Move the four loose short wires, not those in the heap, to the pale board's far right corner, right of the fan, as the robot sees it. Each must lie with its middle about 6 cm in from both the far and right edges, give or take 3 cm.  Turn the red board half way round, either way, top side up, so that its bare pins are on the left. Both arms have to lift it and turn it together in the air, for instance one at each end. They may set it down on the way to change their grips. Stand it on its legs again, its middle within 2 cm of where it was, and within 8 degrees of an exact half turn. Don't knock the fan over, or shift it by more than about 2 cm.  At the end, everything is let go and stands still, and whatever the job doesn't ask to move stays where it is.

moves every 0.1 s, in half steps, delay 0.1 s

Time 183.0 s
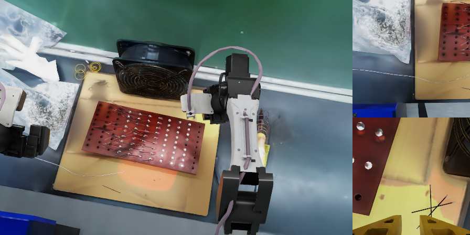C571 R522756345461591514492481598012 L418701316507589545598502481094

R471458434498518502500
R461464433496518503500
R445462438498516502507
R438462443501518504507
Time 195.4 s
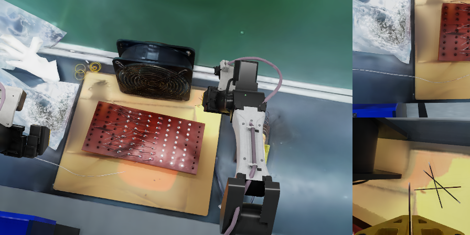C571 R522756352459583538589545498001 L418701316506589545598502481094

R500550522492518501500
R499556516492518501500
R497568507486516500500
R496572499484514501500
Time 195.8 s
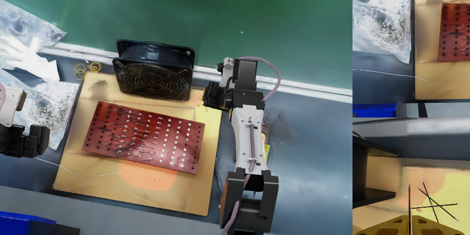C571 R523758357460581543588547491001 L418701316506589545598502481094

R495572495484510501500
R493568493486508500500
R493564493486508500500
R493564493486508500500
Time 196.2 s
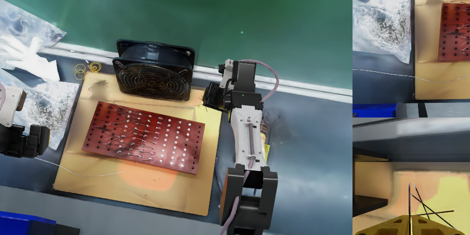C571 R523762358461581543586548486001 L418701316506589545598502481094

R491564493486508498500
R492560491486506498500
R490554489488504498500
R490548489488502498500
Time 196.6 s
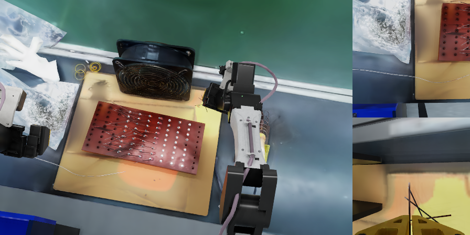C571 R523765358462581544586549484001 L418701316506589545598502481094

R490546489488502498500
R490544491489502498500
R490544491489502498500
R490538491489500498500
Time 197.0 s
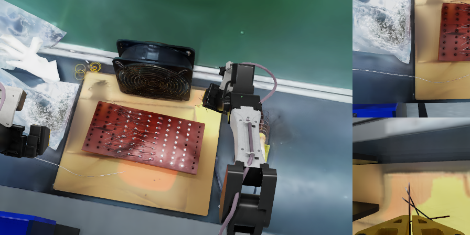C571 R523767358462582543585549482001 L418701316506589545598502481094

R491524493493500497500
R496508499
hold
hold
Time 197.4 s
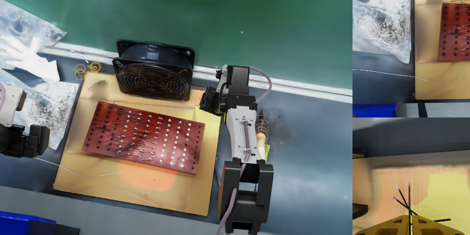C571 R522771357463584540586547480001 L418701316506589545598502481094

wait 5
R500496502
R500496502
R500496502
R500496502500500502514
R500496502500500502511
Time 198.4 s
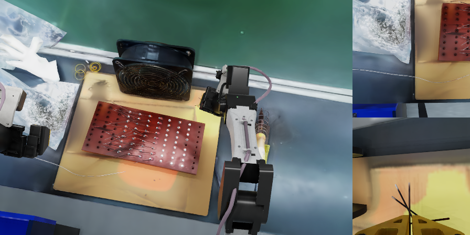C571 R522771357463584539586547480003 L418701316506589545598502481094

R500496502502500502507
R501496504
R501496504
R500496502
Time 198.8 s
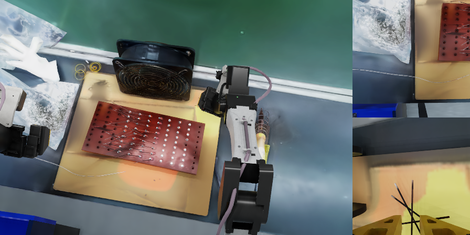C571 R522771356463585539586547480012 L418701316506589545598502481094

R502478500505506505500 L502502500505494493495
R501460496506512509500 L504506499508486485495
R504438477508520515500 L515518493512478474491
R506410465513526518500 L524524488515470465493
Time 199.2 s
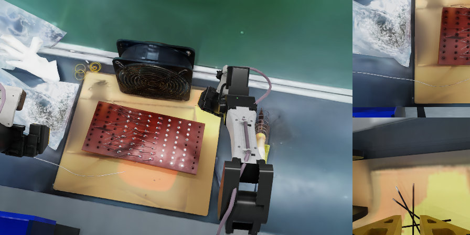C571 R521771357463583541585548478012 L419702317507587548599501484088

R506392452515530520500 L534534482514464461490
R509394444516532522500 L540542481511462458493
R511430454509526517500 L534534482505472467500
R505448446505526517500 L538538484504472465493
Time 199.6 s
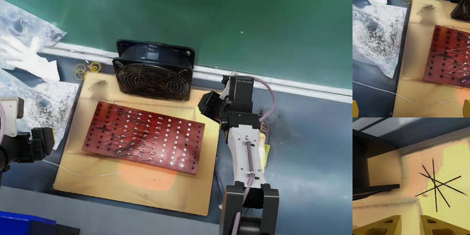C571 R521757350463576553577557472012 L422707315511580559599487499077

R500454437507528519500 L543542491510470464493
R501460443505524515500 L536538486505476471500
R497452442507526517500 L532538485503472471492
R489458435509528517500 L535542492507468468492
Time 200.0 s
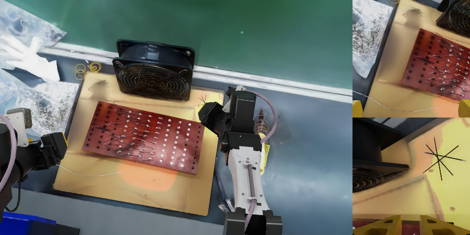C571 R520751343463571560568565466012 L429713314517574566596472508068

R490472439504524513500 L527540492504470473500
R484474438506526513509 L525542490504466473493
R475478433508528515509 L528542495508464472493
R480486436504526512505 L521538493506468475500
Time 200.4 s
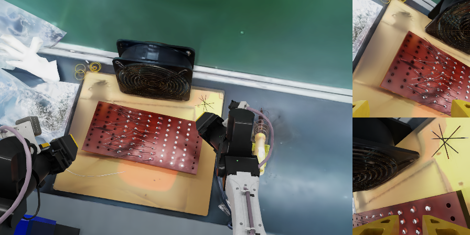C571 R517746334465564568559572463018 L436718313519567572590458516058

R478488439506528513507 L515542493506464475493
R475492435508532513506 L520542497510462472493
R480500438504528512500 L515538495506468477500
R480500440506532513506 L511540494506464475493
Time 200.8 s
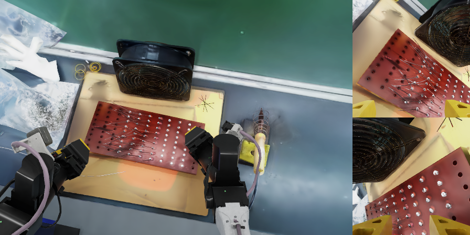C571 R511744324468558575549578461026 L442724313518560578581446523050

R480504438508536515506 L513540496512462472493
R483508446504532513500 L509536494508468476500
R487512447507536515500 L505542495510464474492
R485514444511540516500 L512544496515462469493
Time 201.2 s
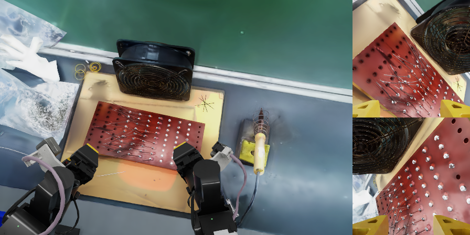C571 R504743315472552581539583460032 L447730312516553583570434528041

R494516450506534511500 L503540493509468478500
R501518455506540513500 L497548492508464476500
R499518456513544516500 L503548493514462471500
R496528448513546520500 L506568487515460469500
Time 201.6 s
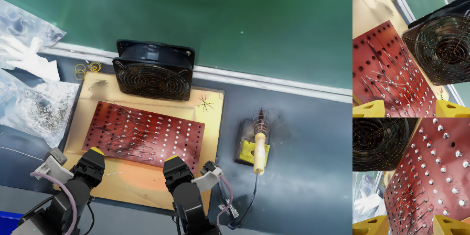C571 R497745307477545586528588461032 L451734311513543590555422529037

R508534450513552520500 L500574488515456467500
R521536464513554520500 L492572489515454467500
R530544473511554516500 L485568492513456469500
R538536484506544509500 L477544494511466480500
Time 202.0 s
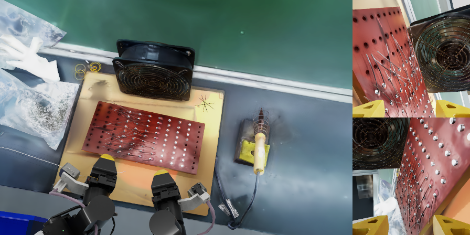C571 R491748300485535592510594466032 L456746310505534594536412530037

R539534490505540507500 L475538498511470482500
R536528494508534509500 L482532499511474482500
R531534493505530505500 L486540498508476487500
R532534495505526503500 L484534499506480489500
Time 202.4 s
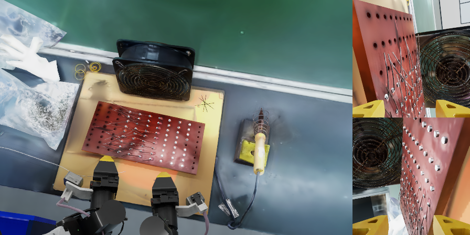C571 R492752300497531595497595469032 L456752311496528596521406528037

R528528499504522501500 L484526501506482489500
R528528497502520500500 L484522501507486491500
R526524498502518498500 L486520502505488493500
R522520500504516499500 L484522501503488495500
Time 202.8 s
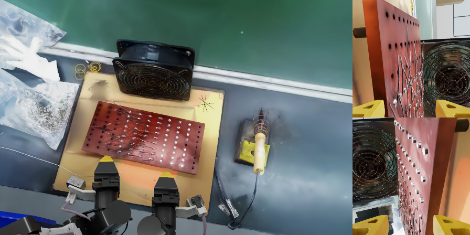C571 R494756301504529596491596472032 L455755312491525596512404526037

R520518501504514499500 L484520503503488495500
R518516499502512498500 L486516502503490495500
R518508497502512498500 L488510500502492500500
R516502497502510498500 L490504500
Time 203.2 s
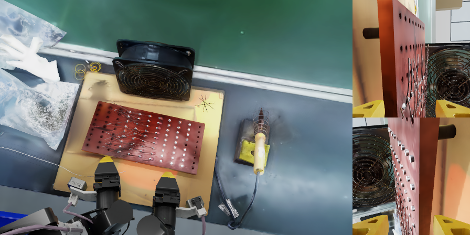C571 R494759302507528596489596473032 L455758312489524596508404525037

R514498498502508498500 L492502499
R512498498502506498500 L492502499
R512498498502506498500 L494502499
R510498498502506498500 L496502499
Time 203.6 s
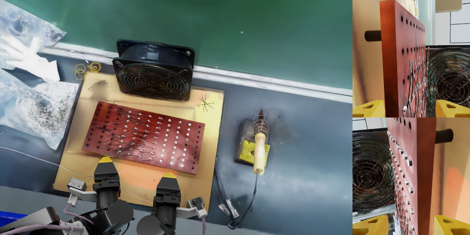C571 R495759302509528596488596473032 L454758312488524596508403525037

R508498499 L496502499
R504500499
R502500498
hold
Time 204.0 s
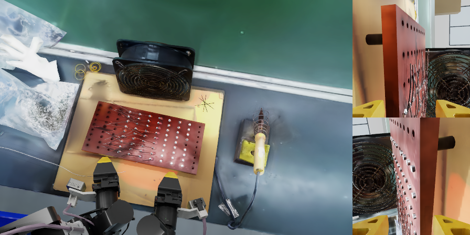C571 R496759302512527596488596475032 L454758312486523596508403525037

hold
hold
R500506502 L501504504
R501508504 L499508506
R502516510500494498500 L500512510
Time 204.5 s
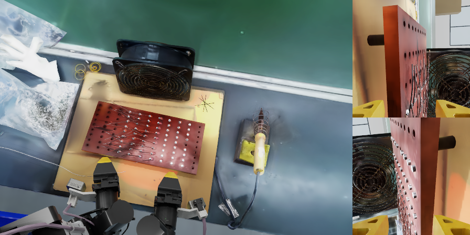C571 R496759302512526596488596475032 L454759312486523596508403525037

R502518514498492498500 L496514515
R505524517495488495500 L495516521
R506524521495488495500 L496518525
R504522526495486493500 L497514529497506505500
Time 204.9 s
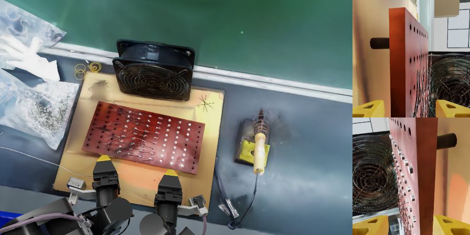C571 R496760304509525596486596477032 L453761314485522596505403523037

R502520524495484493500 L501512530497506505500
R498512525495484495500 L505508528497506505500
R496510523495484495500 L508506523496508503500
R494506523497486496500 L506504521498508502500
